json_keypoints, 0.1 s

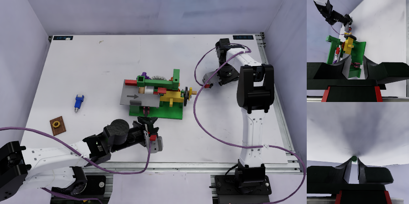R 489 -360 15, 10 -28 -96, 94 34 0, 17. L 195 11 153, 44 -85 -29, -71 -12 -70, 37. Camera -155 3 955, 48 2 -88, 0 -100 -2
{"right": {"points": [477.3, -326.9, 129.4, 471.5, -366.1, 14.7, 506.1, -353.8, 14.6]}, "left": {"points": [142.5, 113.0, 188.3, 174.4, 7.3, 133.2, 215.0, 14.3, 173.1]}}

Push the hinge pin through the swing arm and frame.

{"right": {"points": [472.5, -316.1, 164.7, 482.1, -342.2, 47.6, 501.2, -336.8, 49.6]}, "left": {"points": [142.2, 112.9, 188.2, 174.2, 7.2, 133.1, 214.9, 14.4, 172.9]}}
